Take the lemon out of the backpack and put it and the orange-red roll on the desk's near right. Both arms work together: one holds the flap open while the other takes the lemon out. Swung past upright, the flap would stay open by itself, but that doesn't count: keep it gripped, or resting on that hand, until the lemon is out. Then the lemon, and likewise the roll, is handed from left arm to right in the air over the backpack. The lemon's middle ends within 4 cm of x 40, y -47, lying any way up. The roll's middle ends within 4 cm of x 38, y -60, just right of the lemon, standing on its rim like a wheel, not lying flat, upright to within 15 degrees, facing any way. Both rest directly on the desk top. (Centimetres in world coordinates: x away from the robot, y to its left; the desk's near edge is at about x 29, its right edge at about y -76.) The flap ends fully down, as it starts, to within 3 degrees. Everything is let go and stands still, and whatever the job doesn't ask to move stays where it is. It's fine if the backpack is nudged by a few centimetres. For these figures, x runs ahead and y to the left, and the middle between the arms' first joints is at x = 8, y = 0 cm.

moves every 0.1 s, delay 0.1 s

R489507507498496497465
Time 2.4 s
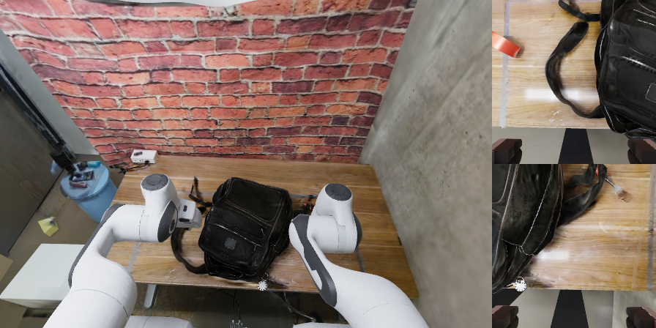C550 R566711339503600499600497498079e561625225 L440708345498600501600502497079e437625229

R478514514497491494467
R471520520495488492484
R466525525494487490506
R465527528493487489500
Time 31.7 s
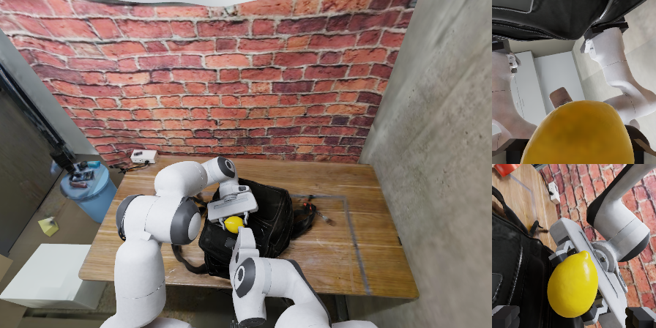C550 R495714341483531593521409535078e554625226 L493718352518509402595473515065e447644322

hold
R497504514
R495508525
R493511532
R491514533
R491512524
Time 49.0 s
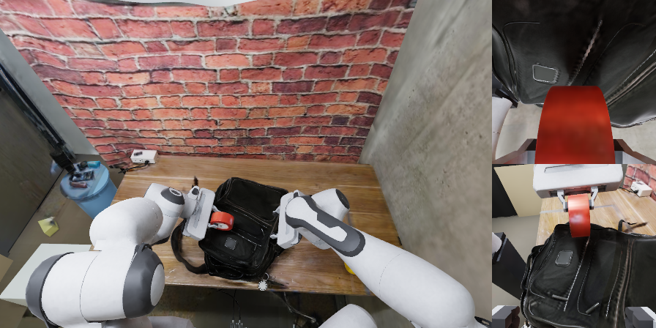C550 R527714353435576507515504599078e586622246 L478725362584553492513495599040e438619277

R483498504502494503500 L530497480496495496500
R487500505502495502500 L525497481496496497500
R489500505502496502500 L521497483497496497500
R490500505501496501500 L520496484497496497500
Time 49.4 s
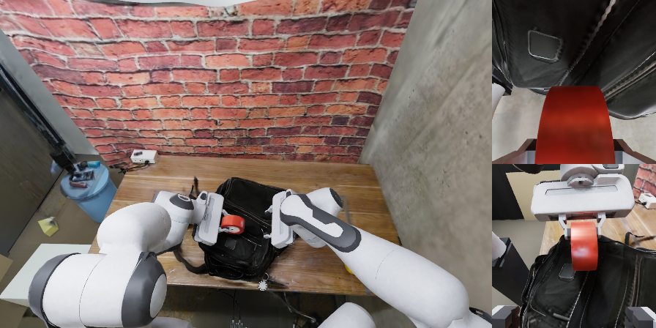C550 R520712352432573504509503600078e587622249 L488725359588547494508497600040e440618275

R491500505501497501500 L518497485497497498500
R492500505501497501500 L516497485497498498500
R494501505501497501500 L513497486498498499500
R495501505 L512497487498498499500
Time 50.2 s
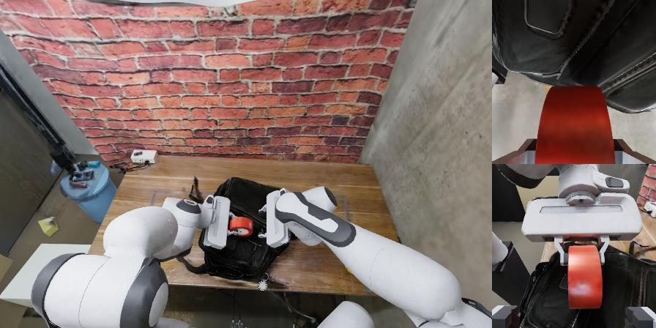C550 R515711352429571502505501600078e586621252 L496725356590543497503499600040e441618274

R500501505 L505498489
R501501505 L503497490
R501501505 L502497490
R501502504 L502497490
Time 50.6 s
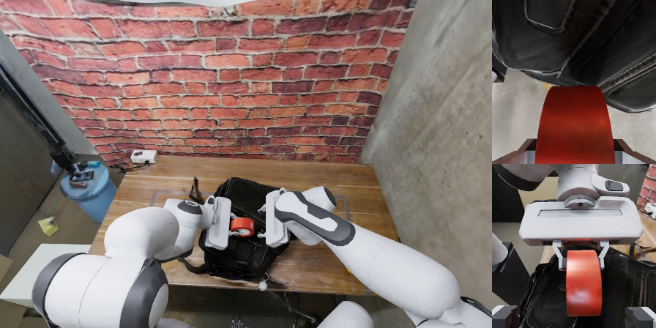C550 R514711353429570502504501600078e586621252 L497725356591542498503499600040e441618274

R501502504 L502498490
R500501502 L502498491
L501498494
L500498497
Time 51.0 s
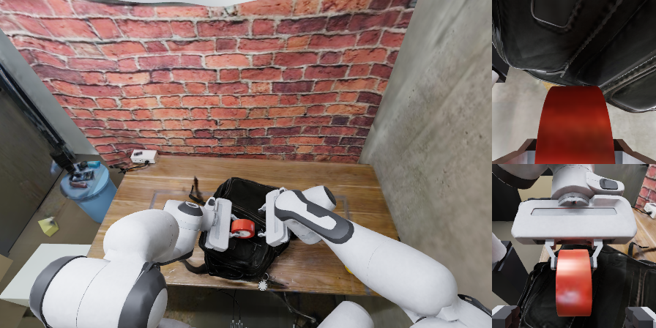C550 R515712354429571503504500600078e585621253 L498725354590543497503499600040e441618272

hold
hold
hold
hold
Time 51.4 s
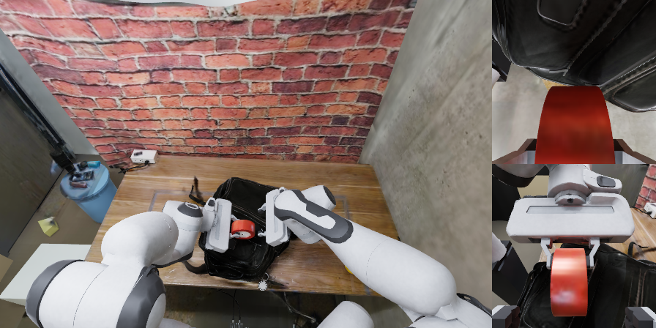C550 R515712354429571502504500600078e585621253 L498724353590543498503500600040e441618270

hold
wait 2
R491508499500499500495
R483516499500499500495
R479522499500499499493
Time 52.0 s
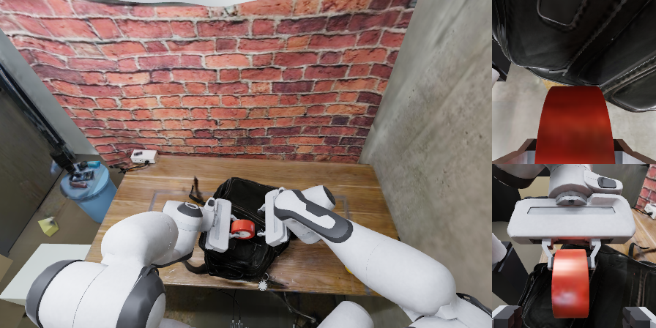C550 R513712353428570502503501600072e584620254 L497724353590543498502500600040e441618270

R480525501501500498494
R488520504501501497495
R491517506502501497500
R494513507502502498500
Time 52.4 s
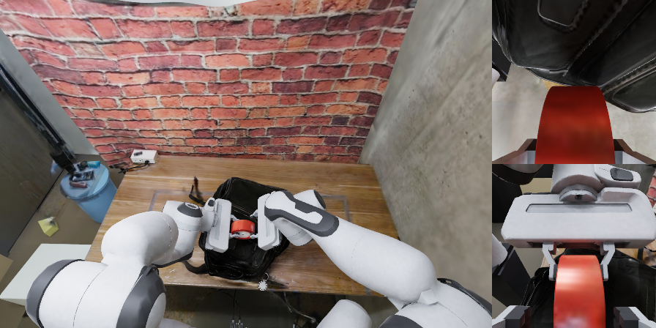C550 R507717352428569500501502600061e580619259 L497724353590543498502500600040e441618271

R494512507502502498500
R494511506502502498500
R495511505502502498500
R495511505502501498500
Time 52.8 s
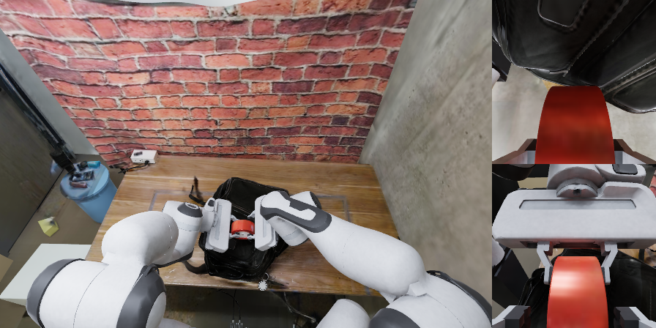C550 R505720352428569500502502600061e578619261 L497724353590543498502500600040e441618271

R495511505502501497500
R497509505501501497500
R499508505501502497495
R500506505502502498495
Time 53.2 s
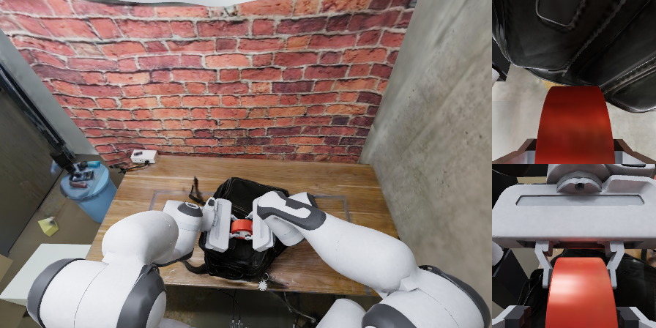C550 R503722352428569500501502600061e576619263 L498724353590543498502500600040e441618271

R501505505502502498495
R501504504502502498493
R502504504502502498495
R501503503501501498493
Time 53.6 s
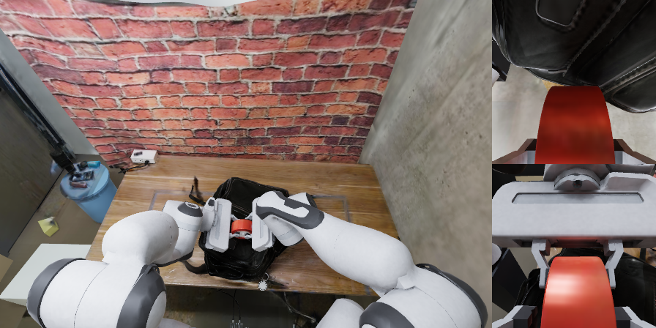C550 R503722353428570501502501600047e575618264 L498724353590543497503500600040e441618271

R500503501500500499493
R501502500500500499493
R501501500500500500493
R501500500500500500495
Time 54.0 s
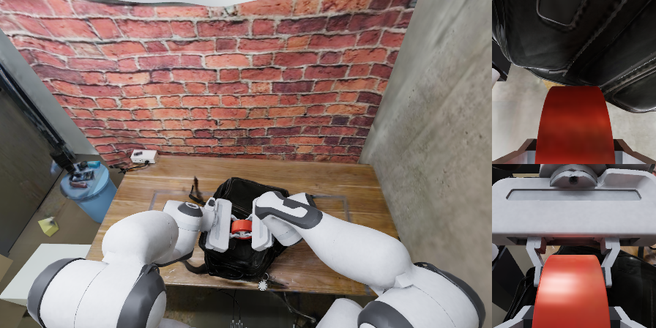C550 R503723353429570502503501600040e574618264 L498724353590543497503500600040e441618271

R501500500500500500495 L499499500500500499539
R501500500500500500506 L499499500500500499539
L487490500500500500527
L475482499500500500505
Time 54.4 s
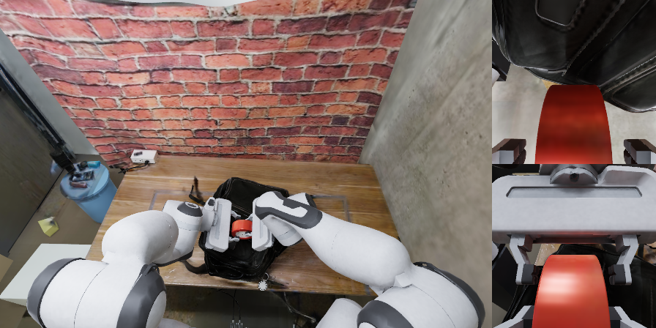C550 R503723354429571502503501600040e574618265 L497724354590543498503500600076e441618271

L474480498
R515499498500501497500 L472476497
R530500496499502494500 L472475495
R542500494498503492500 L472475494
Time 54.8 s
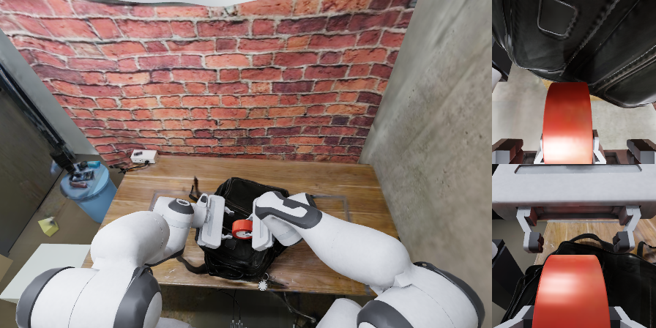C550 R504724354430572502503500600040e575618264 L490720355591542498503499600077e439618268

R550498490498505491500 L471474493
R552495487498505492500 L470474493
R550494484498505492500 L471474494
R549494482497505492500 L480481494
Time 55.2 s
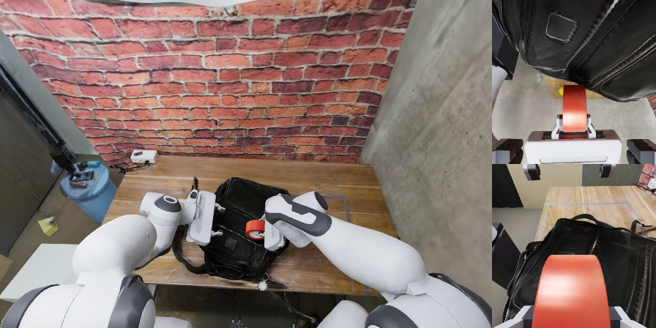C550 R518726354438578504507501600040e578619260 L481713355591542498503499600077e438617262

R549494481497505491500 L490487494
R548495481497504492500 L497493494
R548496482496504492500 L500497494
R549497482496504492500 L500498494
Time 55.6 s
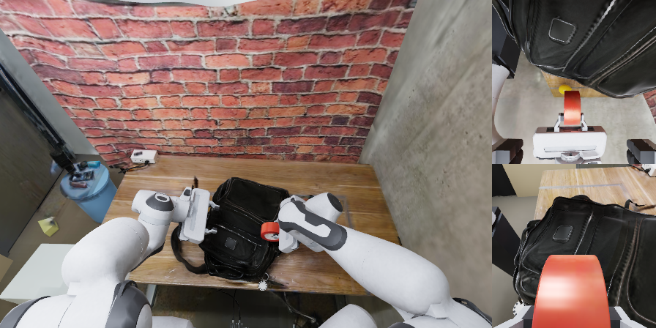C550 R533726352446584506512501599040e581620252 L477710355591542499502498600077e437617259

R548498482496504491500 L500498494
R548499482496504491500 L500498495
R548501482496504491500 L500498496
R547501482497504491500 L500499497
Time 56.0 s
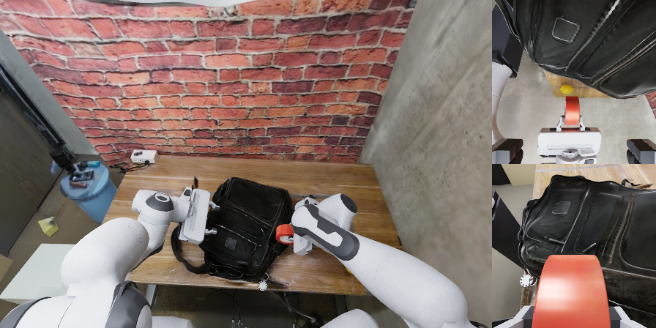C550 R547726350453588506516502599040e581620246 L477709355591542497503500600077e437618259

R548503482497504491500 L500500498
R548504482497504491500 L500501498
R546504482496504491500 L500501498
R547505482496504492500
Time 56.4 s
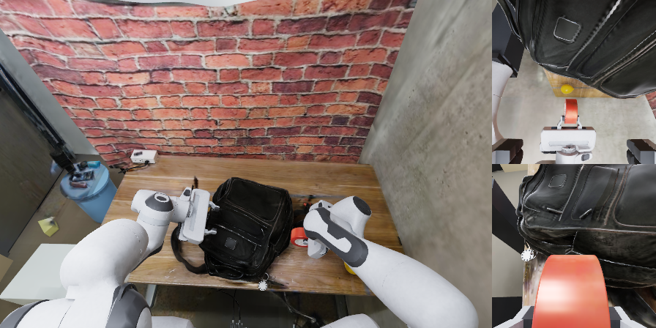C550 R562728348461592506520502598040e579621242 L477709354590542497503500600077e437618258

R547506482496504492500
R547508483496504492500
R548510483496503492500
R549513484496502492500
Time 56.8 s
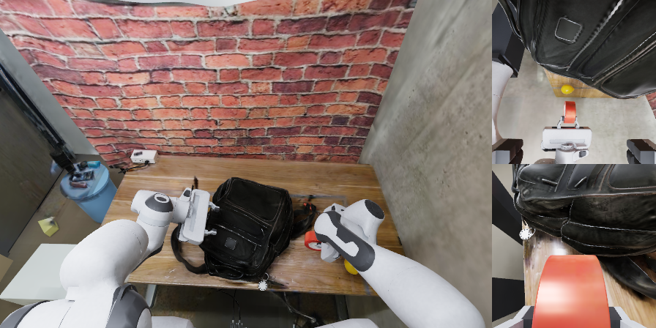C550 R575730345467594507524501597040e577621241 L477709354590543497503501600077e437618258

R549514485496502493500
R551515486496502492500
R552515488496502492500
R552515491497502491500
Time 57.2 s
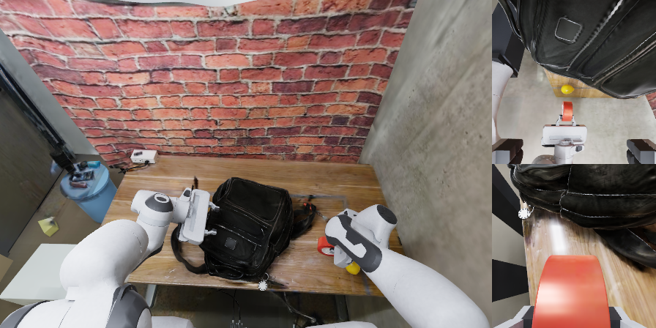C550 R588733341472596505527502596040e576620242 L477709354590543497503501600077e437618258

R553515491497502491500
R554516491497502491500
R553516491496502492500
R553516491496502492500
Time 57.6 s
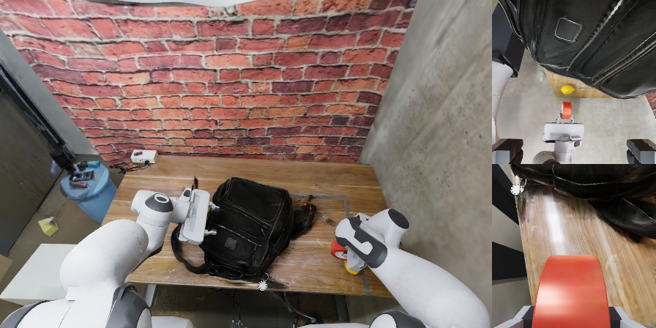C550 R602737339478598505530501595040e575619247 L477709354590543497503501600077e437618258

R554516491496501491500e504498529
R553516491496501491500
R553516491496501491500
R551516492496501492500
